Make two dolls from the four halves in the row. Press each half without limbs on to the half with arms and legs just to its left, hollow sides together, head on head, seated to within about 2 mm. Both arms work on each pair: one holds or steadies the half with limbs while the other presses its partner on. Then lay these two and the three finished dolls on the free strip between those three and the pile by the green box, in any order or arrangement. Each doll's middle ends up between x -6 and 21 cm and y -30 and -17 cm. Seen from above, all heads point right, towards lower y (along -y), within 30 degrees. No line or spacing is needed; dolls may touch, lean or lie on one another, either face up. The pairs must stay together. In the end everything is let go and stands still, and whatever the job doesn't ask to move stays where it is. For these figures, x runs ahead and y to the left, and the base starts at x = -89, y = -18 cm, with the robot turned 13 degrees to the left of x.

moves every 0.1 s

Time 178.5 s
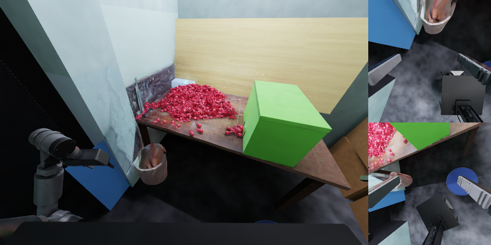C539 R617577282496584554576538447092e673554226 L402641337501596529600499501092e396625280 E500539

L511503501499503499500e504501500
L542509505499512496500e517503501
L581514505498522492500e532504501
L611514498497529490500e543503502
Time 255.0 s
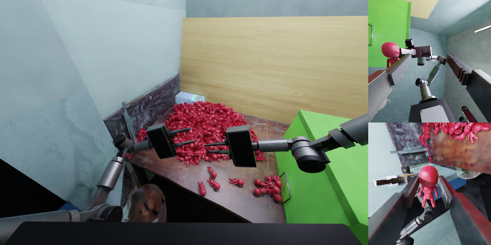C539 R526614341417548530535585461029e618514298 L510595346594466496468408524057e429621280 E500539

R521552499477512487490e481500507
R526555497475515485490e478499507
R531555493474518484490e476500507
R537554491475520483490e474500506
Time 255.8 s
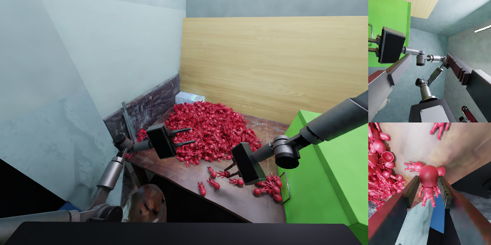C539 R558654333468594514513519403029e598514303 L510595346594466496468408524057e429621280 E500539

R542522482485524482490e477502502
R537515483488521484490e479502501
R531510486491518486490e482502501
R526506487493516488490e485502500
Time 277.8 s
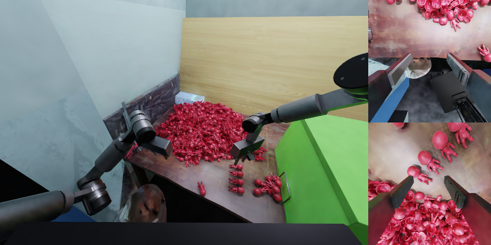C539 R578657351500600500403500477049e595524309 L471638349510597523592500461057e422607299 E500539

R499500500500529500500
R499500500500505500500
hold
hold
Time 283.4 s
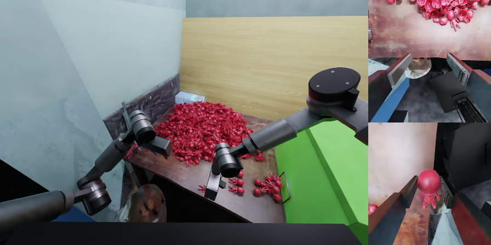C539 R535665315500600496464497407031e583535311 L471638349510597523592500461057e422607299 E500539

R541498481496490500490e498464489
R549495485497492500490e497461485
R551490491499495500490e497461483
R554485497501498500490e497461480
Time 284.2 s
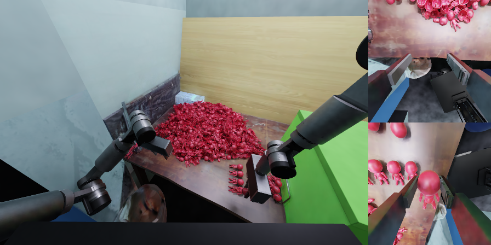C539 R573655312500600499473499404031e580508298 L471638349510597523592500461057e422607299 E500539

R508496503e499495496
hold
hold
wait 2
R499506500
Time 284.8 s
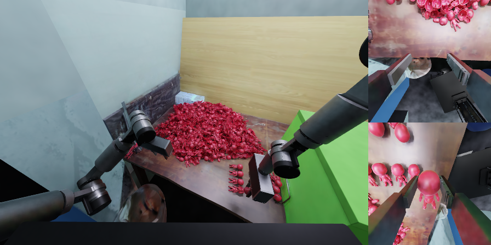C539 R574655312500600500472500404031e580508298 L471638349510597523592500461057e422607299 E500539

R499512500
R500515499
R500514499
R500514499
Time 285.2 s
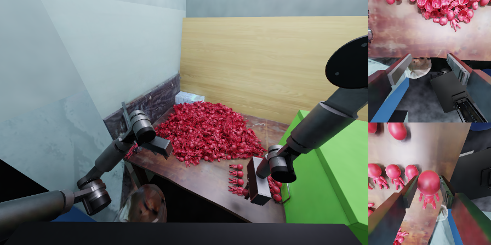C539 R574661312500600500472500404031e574512300 L471638349510597523592500461057e422607299 E500539

R500514499
R500510499
R500510499500499499490
R500513500
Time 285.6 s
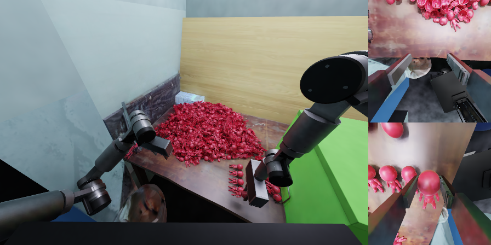C539 R574666312500600500473500404031e569517301 L471638349510597523592500461057e422607299 E500539

R500514499
R500514499
R500514499
R500515499
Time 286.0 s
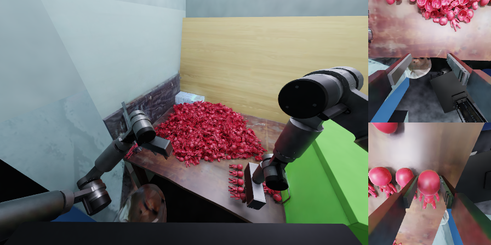C539 R574672312501600500473501404031e564523303 L471638349510597523592500461057e422607299 E500539

R500510499
R500510500
R500513500
R500512499
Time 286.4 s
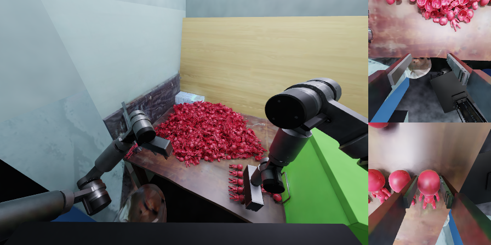C539 R574676312501600500473501404031e560528304 L471638349510597523592500461057e422607299 E500539

R500506499500500500514
R500502500500500500512
R500500500500500500509
hold
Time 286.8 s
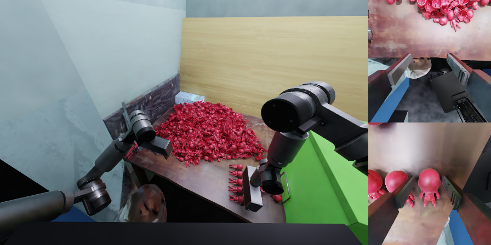C539 R574677312501600501473501404043e560529304 L471638349510597523592500461057e422607299 E500539

hold
hold
R500488500
R500476500
R500468501500500500507
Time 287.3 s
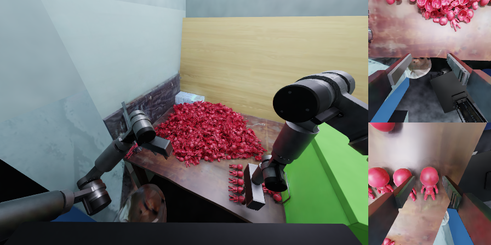C539 R574671312501600500473500404045e564523302 L471638349510597523592500461057e422607299 E500539

R500464501500500500506
R500464502
R500466502
R500481501
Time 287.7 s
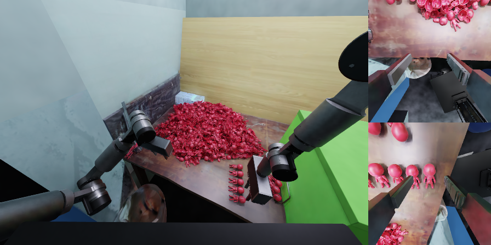C539 R574657312501600500473500404049e577509298 L471638349510597523592500461057e422607299 E500539

R500495501
hold
hold
hold
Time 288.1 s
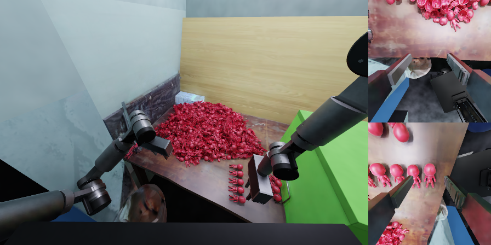C539 R574656312501600500472500404049e578508298 L471638349510597523592500461057e422607299 E500539

hold
hold
hold
hold
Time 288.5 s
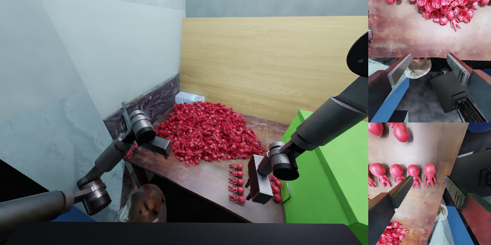C539 R574656312501600500473500404049e578508298 L471638349510597523592500461057e422607299 E500539

hold
hold
hold
hold
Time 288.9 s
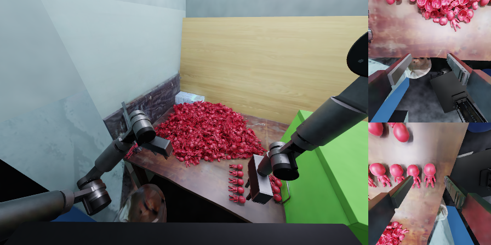C539 R574656312501600500473500404049e578508298 L471638349510597523592500461057e422607299 E500539

done
